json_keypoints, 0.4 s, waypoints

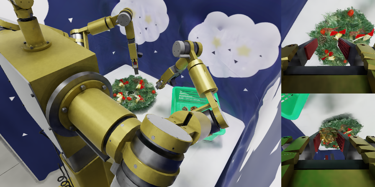R 534 -32 173, 8 51 -86, -99 14 -1, 36. L 560 185 168, 7 -11 -99, -71 -70 3, 54. Camera -141 -504 813, 56 52 -65, 68 -73 0
{"right": {"points": [524.4, -92.9, 276.1, 561.6, -35.6, 173.6, 506.3, -27.7, 173.2]}, "left": {"points": [551.3, 198.4, 287.3, 533.7, 158.8, 169.5, 586.0, 210.7, 167.3]}}

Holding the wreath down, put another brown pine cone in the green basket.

{"right": {"points": [548.2, -167.7, 281.4, 576.3, -144.0, 164.9, 530.8, -138.9, 164.0]}, "left": {"points": [549.3, 203.2, 273.6, 536.0, 173.5, 152.1, 594.2, 220.5, 157.4]}}
